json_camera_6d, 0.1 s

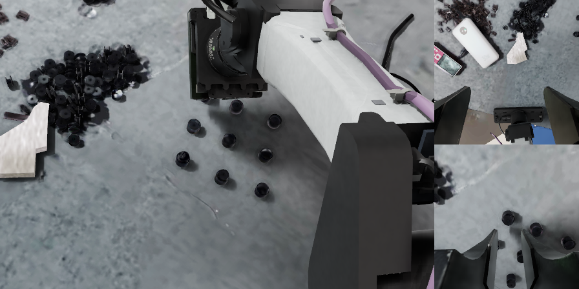R -6 -69 750, -25 -3 97, 97 -4 25, 28. L -198 -150 445, -5 -2 100, 94 34 6, 87. Camera 677, 21 -42 -89
{"right": {"position": [-0.006, -0.069, 0.750], "rotation": [-0.029, -0.999, -0.036, 0.968, -0.037, 0.249], "gripper": 0.028}, "left": {"position": [-0.198, -0.150, 0.445], "rotation": [0.342, -0.940, -0.005, 0.938, 0.341, 0.059], "gripper": 0.087}}

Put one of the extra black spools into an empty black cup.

{"right": {"position": [-0.009, -0.076, 0.760], "rotation": [-0.022, -0.997, -0.069, 0.969, -0.038, 0.246], "gripper": 0.028}, "left": {"position": [-0.198, -0.150, 0.445], "rotation": [0.342, -0.940, -0.005, 0.938, 0.341, 0.059], "gripper": 0.087}}
